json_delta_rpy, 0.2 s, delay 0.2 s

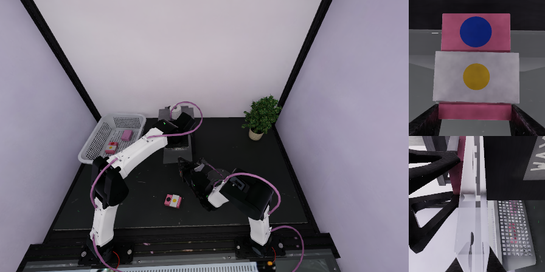R 341 24 149, 86 51 0, 0 0 -100, 8. L 423 39 178, 53 6 -85, 8 -100 -1, 48. Camera -113 -54 847, 65 -4 -76, -4 -100 2

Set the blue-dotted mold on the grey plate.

{"right": {"grip": 0.03}, "left": {"position": {"x": -10.6, "y": 0.7, "z": 22.0}, "rotation": {"roll": 0.0, "pitch": 0.1, "yaw": -1.7}, "grip": 0.73}}
